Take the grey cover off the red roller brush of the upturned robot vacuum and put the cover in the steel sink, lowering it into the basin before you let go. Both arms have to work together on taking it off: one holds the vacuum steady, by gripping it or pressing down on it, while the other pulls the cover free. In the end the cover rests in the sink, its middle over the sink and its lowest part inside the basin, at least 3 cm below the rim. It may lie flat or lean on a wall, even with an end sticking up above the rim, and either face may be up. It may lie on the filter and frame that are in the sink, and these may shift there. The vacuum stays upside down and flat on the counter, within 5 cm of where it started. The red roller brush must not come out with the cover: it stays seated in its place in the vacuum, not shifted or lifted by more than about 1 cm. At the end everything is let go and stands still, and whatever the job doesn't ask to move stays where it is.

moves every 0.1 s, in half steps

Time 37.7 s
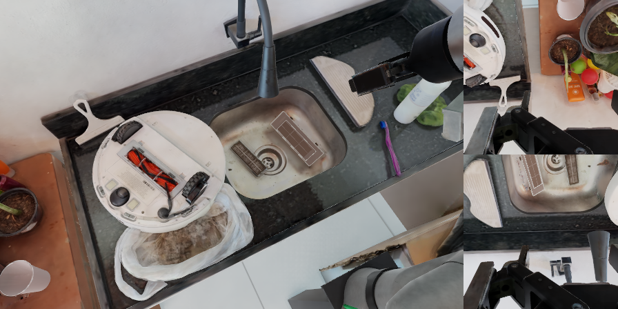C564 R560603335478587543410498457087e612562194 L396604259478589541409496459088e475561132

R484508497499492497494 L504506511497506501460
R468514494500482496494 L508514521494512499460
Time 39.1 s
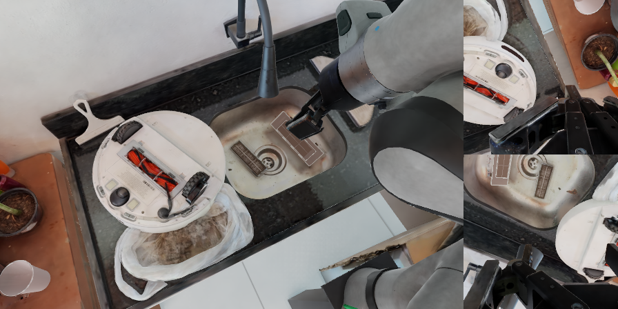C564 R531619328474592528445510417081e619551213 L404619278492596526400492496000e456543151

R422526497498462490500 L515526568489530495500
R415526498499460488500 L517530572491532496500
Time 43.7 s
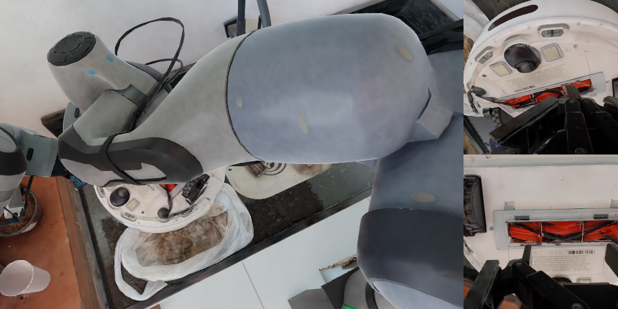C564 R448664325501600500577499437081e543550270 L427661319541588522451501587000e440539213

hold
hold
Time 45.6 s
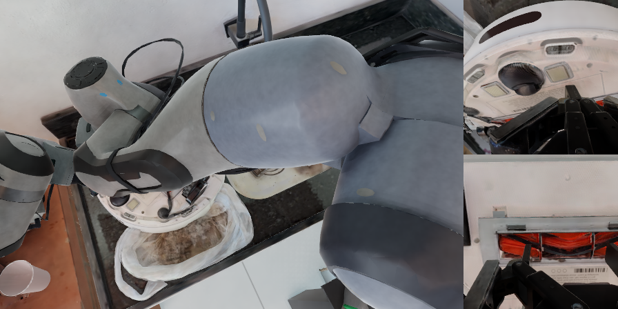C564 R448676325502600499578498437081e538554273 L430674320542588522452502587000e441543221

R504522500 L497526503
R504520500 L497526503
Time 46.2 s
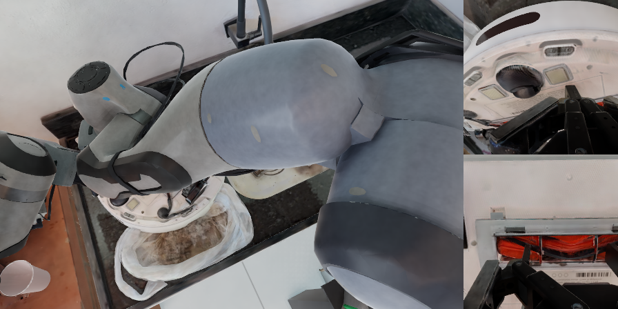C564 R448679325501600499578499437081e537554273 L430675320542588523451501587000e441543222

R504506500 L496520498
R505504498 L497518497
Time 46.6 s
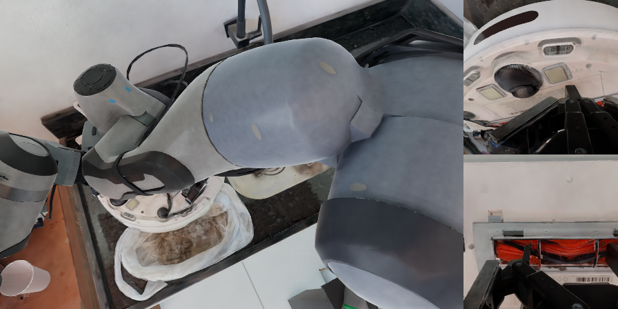C564 R449680325500600499578499437081e537554274 L430675321542588523451500587000e441543222

R501494498 L496518494
R501494498 L496518494
R503494499 L496518494
R503494499 L496518494
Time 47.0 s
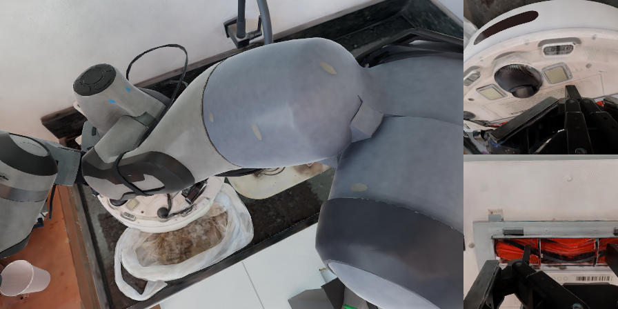C564 R448680325500600499578500437081e538554274 L430675321542588523451500587000e441543222

R503496499 L496518494
R503496499 L496518494
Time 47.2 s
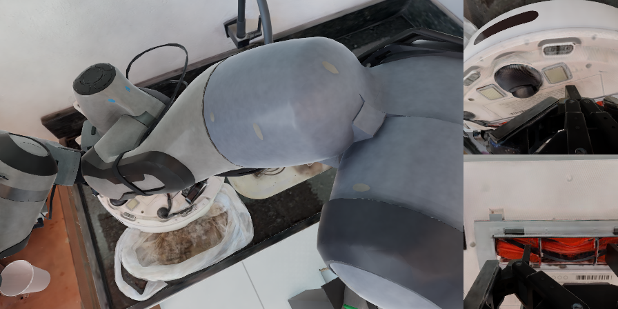C564 R448679325500600499578500437081e538554273 L430675321542588523451500587000e441543222

L496518494
L496518494
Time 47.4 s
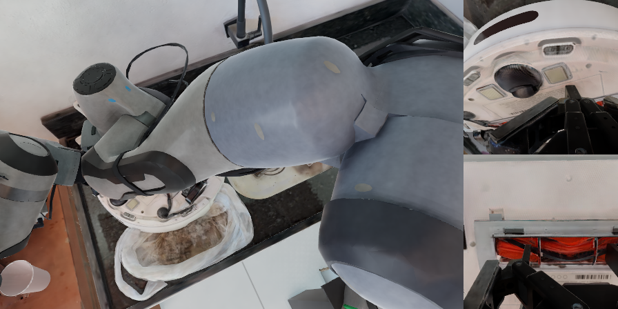C564 R449679325500600499578500437081e538554273 L430675321542588523451500587000e441543222

L496518494
L496518494
R502500501500500500460 L496518494
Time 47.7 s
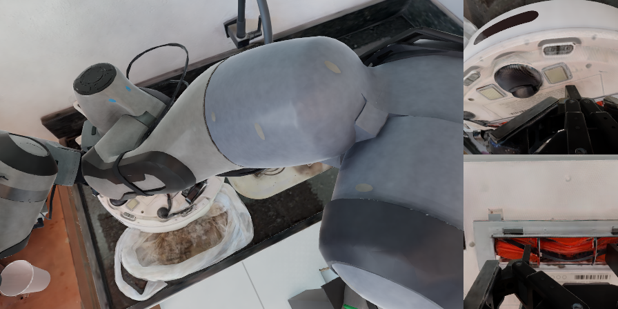C564 R449679325500600499578500437081e538554273 L430675321542588523451500587000e441543222

R500500500500500500460 L496518494
R500500500500500500460 L496518494
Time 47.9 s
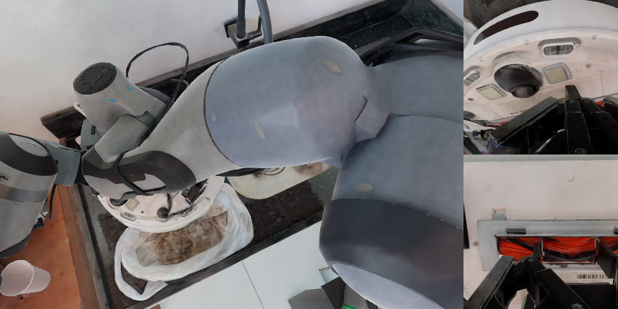C564 R448679325499600500578501437063e538554273 L430675321542588523451500587000e441543222

R506502496499500497460 L496518494
R506502496499500497460 L496518494
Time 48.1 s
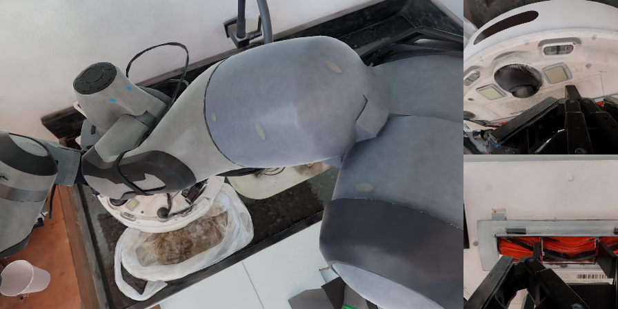C564 R448679325499600500578501437063e538554273 L430675321542588523451500587000e441543222

R506500496499500497460 L496518494
R506496496 L496518494
R506490496 L496518494
R506482496 L496518494
R506476496 L496518494
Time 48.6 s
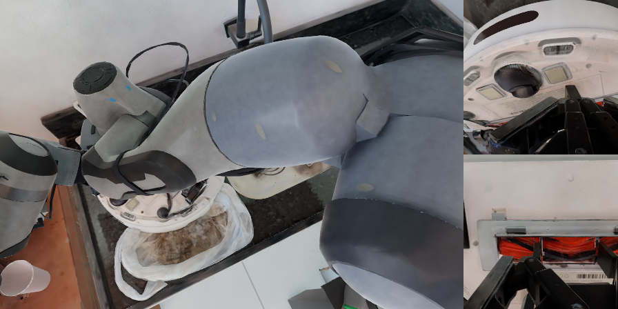C564 R448679325499600500578501437063e538554273 L430675321542588523451500587000e441543222

R506464496 L496518494
R506454496 L496518494
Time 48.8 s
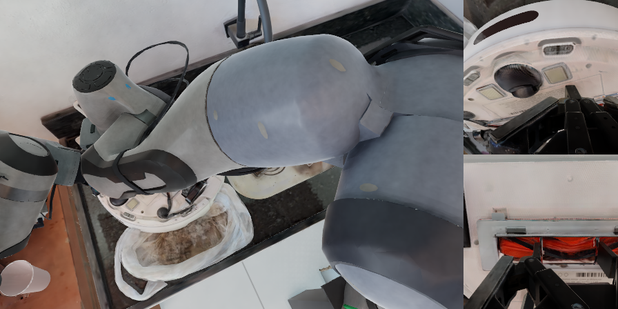C564 R448677325499600500578501437063e539553273 L430675321542588523451500587000e441543222

R506440496 L496518494
R503436497 L496518494
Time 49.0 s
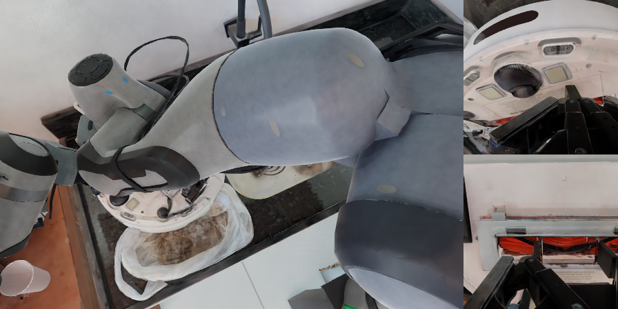C564 R449673325500600499578500437063e541552272 L430675321542588523451500587000e441543222

R499430502 L496518494
R496426505 L496518494
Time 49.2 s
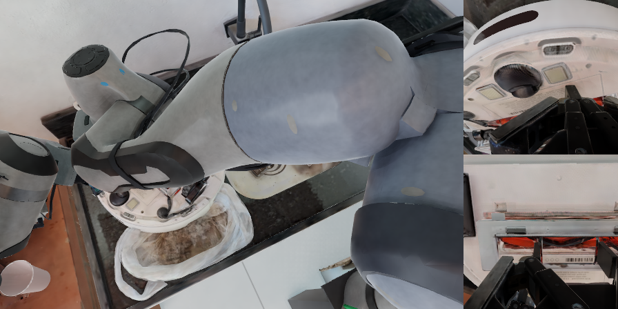C564 R449668324499600499578500437063e543550271 L430675321542588523451500587000e441543222

R495426506 L496518494
R497424507 L496518494
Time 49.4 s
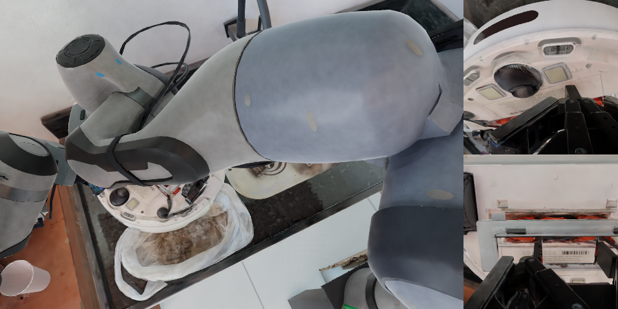C564 R450663324500600498578499438063e545548270 L430675321542588523451500587000e441543222

R493444510 L496518494
R490466513 L496518494
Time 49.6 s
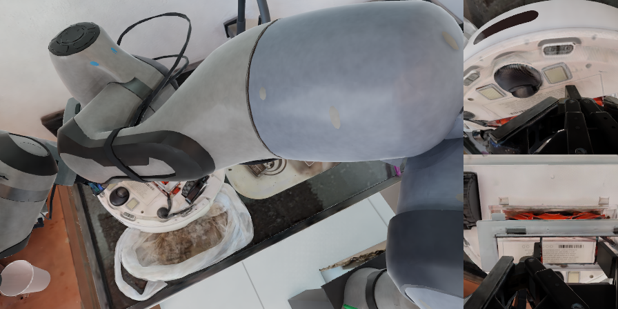C564 R450659323499600498578499438063e546547269 L430675321542588523451500587000e441543222

R489486515 L496518494
R489496515 L496518494
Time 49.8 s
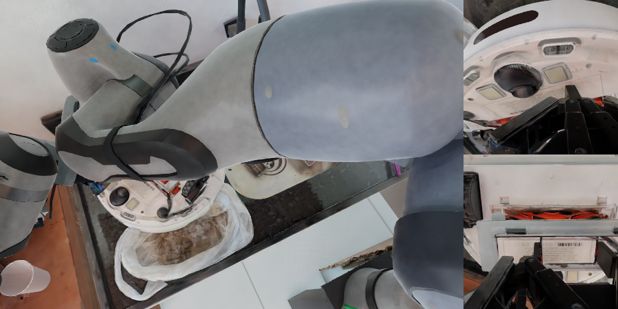C564 R450658323499600498578499438063e547547269 L430675321542588523451500587000e441543222

R489498515 L496518494
R488498516 L496518494
R488498516 L496518494
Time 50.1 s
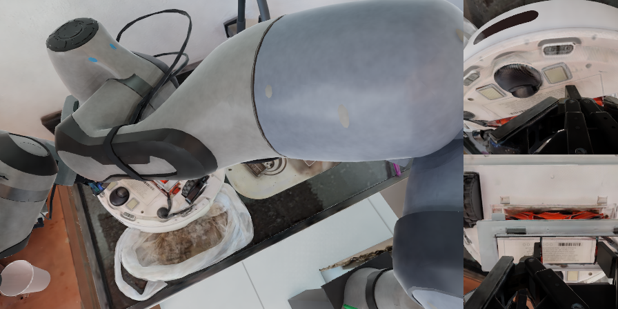C564 R450657323499600498578499438063e547547269 L430675321542588523451500587000e441543222

R489500515 L496518494
R490504511 L496518494
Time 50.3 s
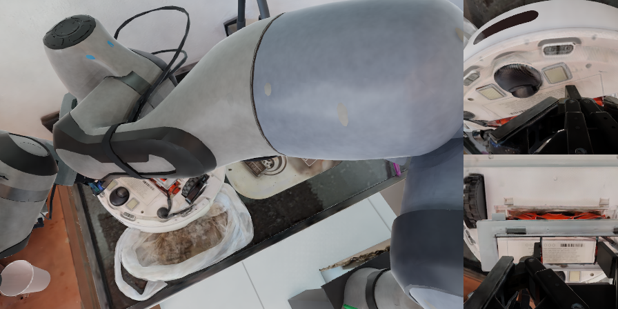C564 R450657324499600499579500438063e547547269 L430675321542588523451500587000e441543222

R493506506 L496518494
R495506502 L496518494
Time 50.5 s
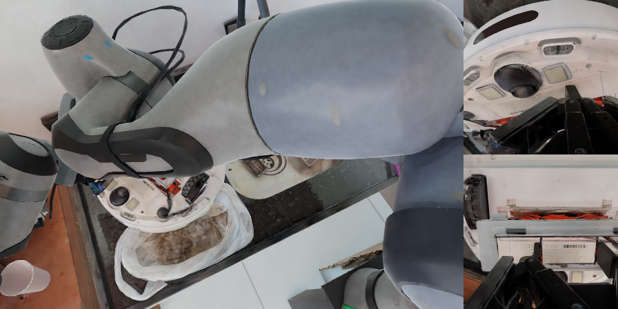C564 R449657325500600499578500438063e546548270 L430675321542588523451500587000e441543222

L496518494
L496518494
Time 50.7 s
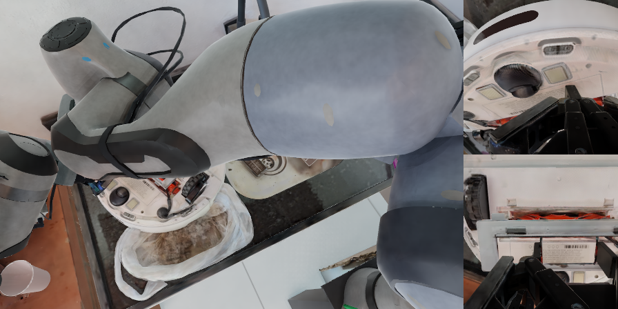C564 R448658325500600499578500438063e545548270 L430675321542588523451500587000e441543222

R503496499 L496518494
R503496499 L496518494
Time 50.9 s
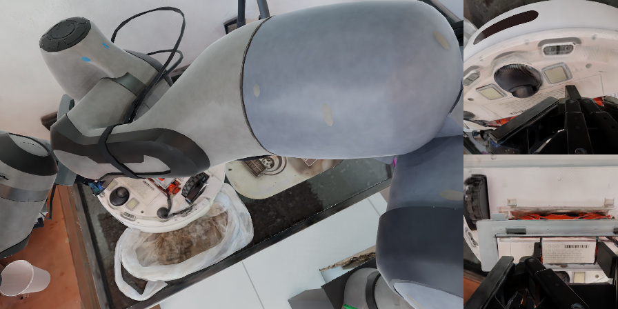C564 R448658325500600499578500437063e545548270 L430675321542588523451500587000e441543222

R503496499 L496518494
R503498497 L496518494
R503498497 L496518494
R503498497 L496518494
R503498497 L496518494
R503498497 L496518494
R527498504509498495490 L496498494
R551498508515498491490 L496478494
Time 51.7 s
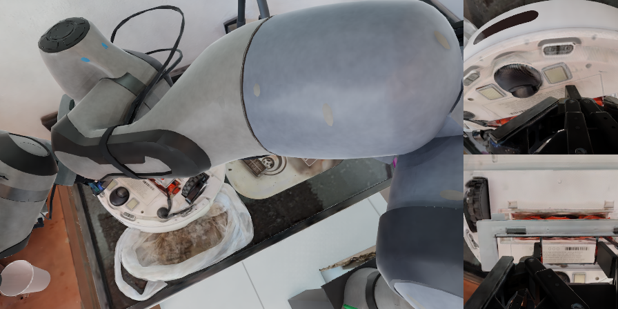C564 R449658326502600502578500438063e545548270 L430675321542588523451500587000e441543222

R579498510522498486490 L498458490
R598496508525498485490 L499436488
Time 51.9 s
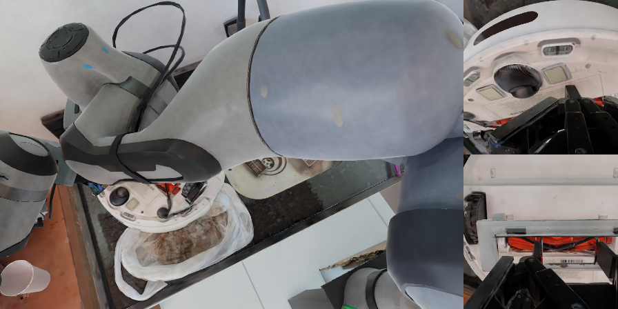C564 R455658328506600508578500438063e547547269 L430674321541588523452500588000e441543222

R604496504525496485490 L500418485
R605496502526496486490 L505404474501498498540
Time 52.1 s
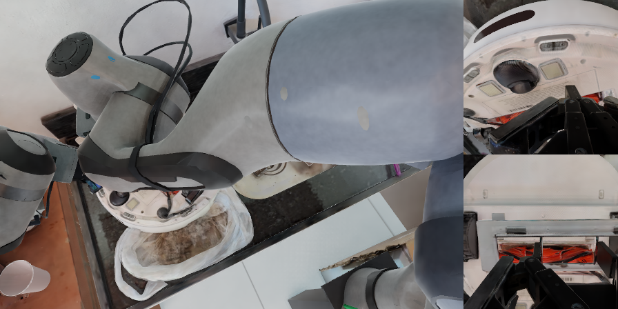C564 R462658330512598515579500438063e550545267 L429671321540589523452499588001e441542220

R605496502528496487490 L512398459499498497540
R605498502528494487490 L514398445499498497540
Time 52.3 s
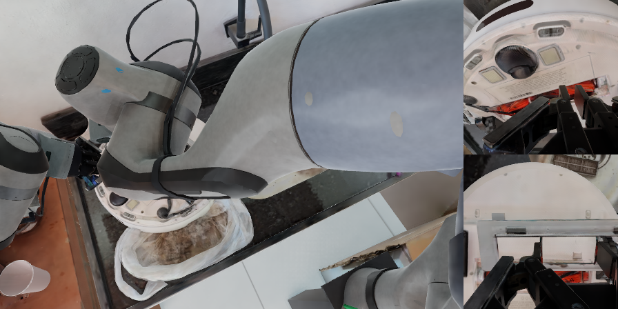C564 R470657332517596522579500439063e554543266 L430666321540588523452499588020e441541216

R575500495519496493490 L513420444497498497540
R572504496519494493490 L514424436497498497540
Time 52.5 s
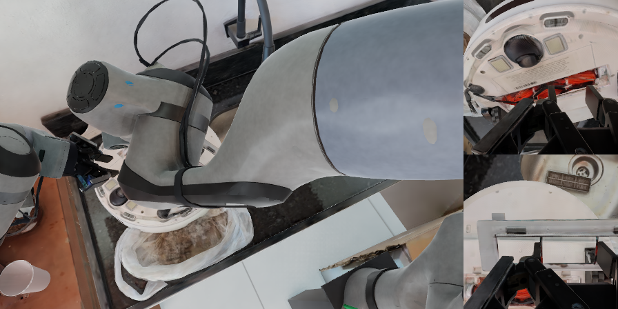C564 R476657332521594528580500439063e557541264 L431662319541588524452498588045e441539212

R577504500519494491490 L513428429496498498540
R589506504523492489490 L515424425496498498537
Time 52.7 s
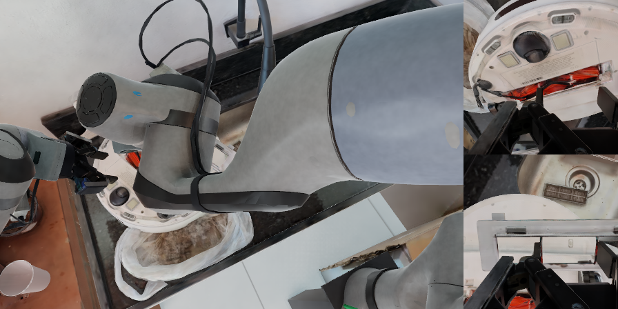C564 R482657334524591534580501440063e559540263 L431659317541588524452499588070e441538208

R572506498517494492490 L513432433496498498524
R575508495517494492490 L512438440497498497512
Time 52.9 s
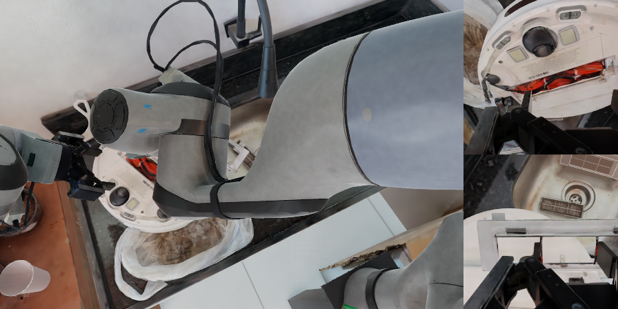C564 R487658335527588539581501441063e561539262 L432655314541588524452499588088e441537203

R580508498518492491490 L511444443
R590512500521490488490 L508450444
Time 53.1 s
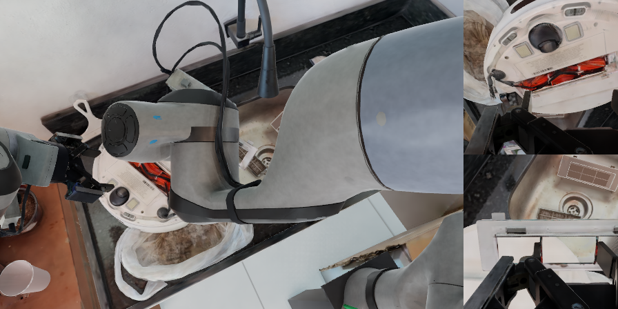C564 R493658337530584545582502442063e563538261 L433653313541588524452499588088e441536200

R575512495515492491490 L507456451
R578516494513492491490 L505464456
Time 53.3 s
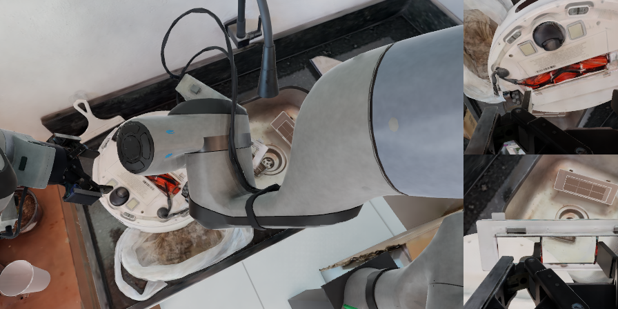C564 R499659338532580550583502444063e565538261 L433651311542588524452499588088e441536198

R580518498513490491490 L504470462
R592522501516488490490 L503474464
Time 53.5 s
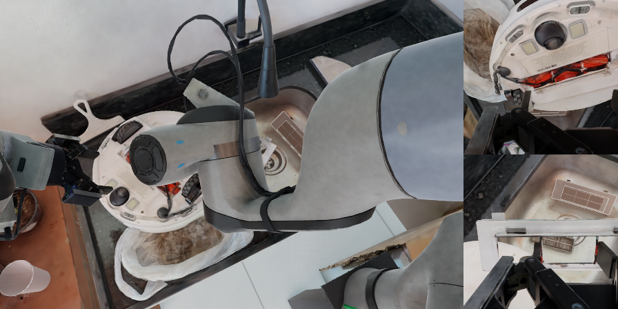C564 R504660339534577555584502446063e567537260 L433651311542588524452499588088e441535197

R577520496510490492490 L503476466
R577530496508490493490 L502474468
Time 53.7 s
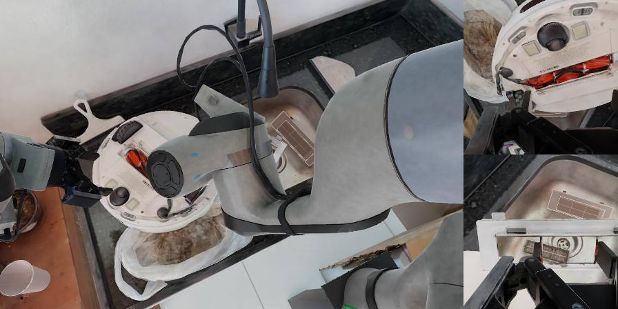C564 R510662340535573559585501447063e568537260 L433651310542588523452500588088e441535197

R576536498505486494490 L503474475
R584544504506484492490 L501474483
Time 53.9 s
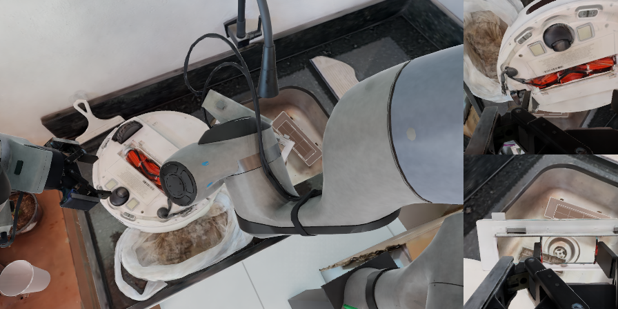C564 R515663341536569563587500450063e569537260 L433650308542588522452501587088e441535194

R568540496502488496490 L502480490
R562552494497486497490 L500490496
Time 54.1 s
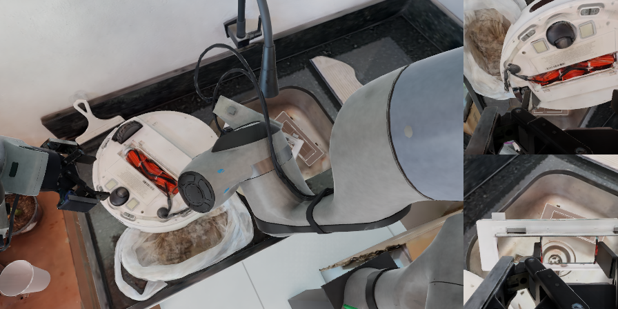C564 R520666343536567565588499452063e569537261 L434647307542588523451501587088e441535192

R557562496495482497490
R560574499492480498490 L498504504
